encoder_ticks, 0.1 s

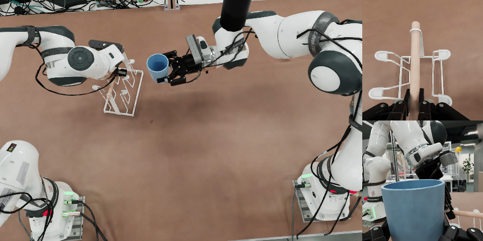R joints 30 30 9 -112 109 111 -144, 403 91 258, -21 98 -2, 98 20 -5, 72. L joints 68 18 -97 -145 69 153 -71, 461 261 186, 44 -8 -89, -23 -97 -3, 16. Camera -184 28 1153, 39 -2 -92, -7 -100 -1
2393,2395,2155,779,3288,3309,411,72,2818,2251,946,402,2828,3792,1235,16

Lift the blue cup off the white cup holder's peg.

2402,2417,2153,809,3294,3319,391,32,2824,2255,942,399,2828,3791,1236,0
